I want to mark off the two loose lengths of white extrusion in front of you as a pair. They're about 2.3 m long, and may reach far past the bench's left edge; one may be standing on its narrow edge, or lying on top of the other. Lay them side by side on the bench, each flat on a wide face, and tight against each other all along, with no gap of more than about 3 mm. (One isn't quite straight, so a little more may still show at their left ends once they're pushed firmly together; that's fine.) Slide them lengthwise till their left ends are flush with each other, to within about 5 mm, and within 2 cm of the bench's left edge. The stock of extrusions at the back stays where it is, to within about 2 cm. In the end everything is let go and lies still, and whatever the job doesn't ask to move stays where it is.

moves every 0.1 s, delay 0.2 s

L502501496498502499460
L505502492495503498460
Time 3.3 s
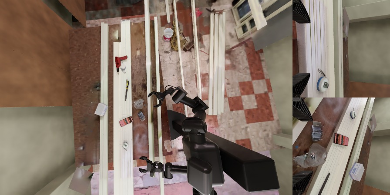C585 R507742255429557459449498586106e623723239 L472777087403526504504500600105e617736087

L510503483490506496460e506489464
L514504479487509494460e507485455
L515504475485511493460
L516505476485511493460
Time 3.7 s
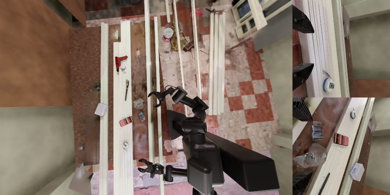C585 R507742255429557459449498586105e623723239 L475778081405532508512512599060e618733077

L516504472484510493460
L516505473485510493466
L516504473485511493479
L516505473485511493493
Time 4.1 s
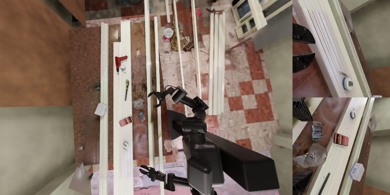C585 R507742255429557459449498586105e623723239 L481780073410542514527528592014e620727063

L516505473484510493500
L517506474484510493500
L517505474485511493500
L516505473485511493500
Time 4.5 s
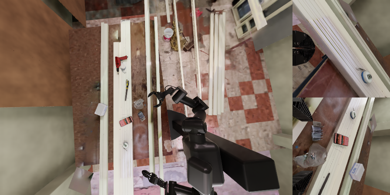C585 R507742255429557459449498586105e623723239 L488782060418555516546546576000e620716050

L516506471485510493500
L517506473485510492500
L517506472485511492500
L517506472484511493500
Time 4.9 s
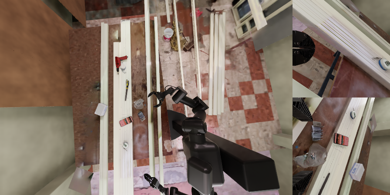C585 R507742255429557459449498586105e623723239 L494784050427566515561555557000e619706041

L517507471484510493500
L518507473485510492500
L517506473485510493500
L515506476487510494500
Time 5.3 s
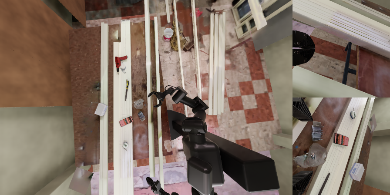C585 R507742255429557459449498586105e623723239 L499785040434575511572558537000e617698035

L512505484491507495500
L509504485493505496500
L509504487493504496500
L508504487493504496500
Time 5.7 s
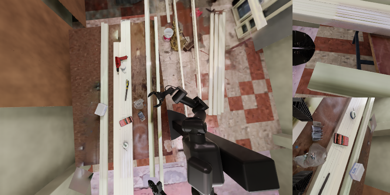C585 R507742255429557459449498586105e623723239 L505787032441581505580557517000e615690031

L506504491495504497500
L505503492496503498500
L504502494497502499500
L504502495497502499500
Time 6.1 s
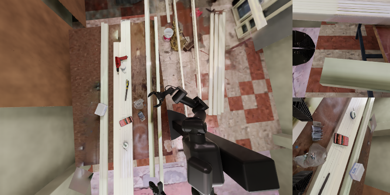C585 R507742255429557459449498586105e623723239 L507789027445583502583555508000e614688030

L504502494497502498500
L504502493496502498500
L503502493497502498500
L502502496
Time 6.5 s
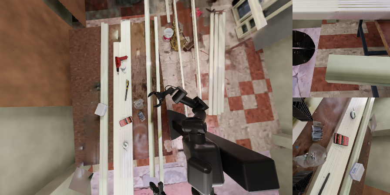C585 R507742255429557459449498586105e623723239 L508789026446584500584554504000e613687029

L502501498
hold
hold
hold
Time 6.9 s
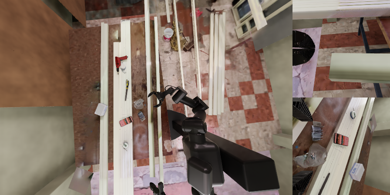C585 R507742255429557459449498586105e623723239 L509789024447585499585553502000e613686029

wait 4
L501507501
L502514503
L505525505
L505532508
L505524506
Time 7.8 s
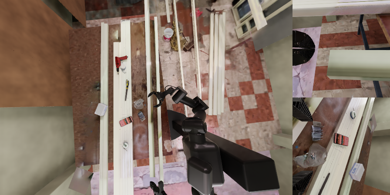C585 R507742255429557459449498586105e623723239 L509793026447585499585553502000e612687029

L501514513
L499509520
L500507534
L498502538
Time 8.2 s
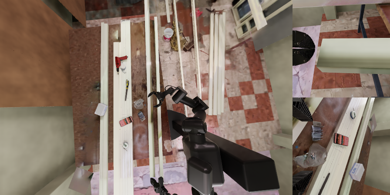C585 R507742255429557459449498586105e623723239 L511802029447585499585553502000e611692030

L497499535
L498499538
L499500538
L498500542
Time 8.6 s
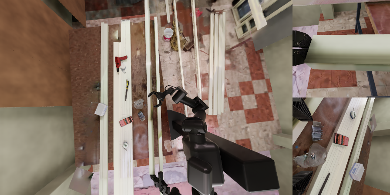C585 R507742255429557459449498586105e623723239 L511803042448585498585553502000e612698033

L498500544
L498499542
L498499543
L498499542
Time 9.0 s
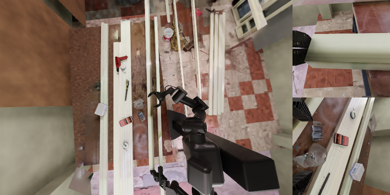C585 R507742255429557459449498586105e623723239 L511803055447585498585553502000e613703037

L498499536
L499499530
L499500525
L499500517
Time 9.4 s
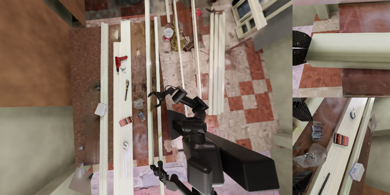C585 R507742255429557459449498586105e623723239 L510803070447585498585553502000e613710042

L500500515
L500499513
L500499515
L500499514
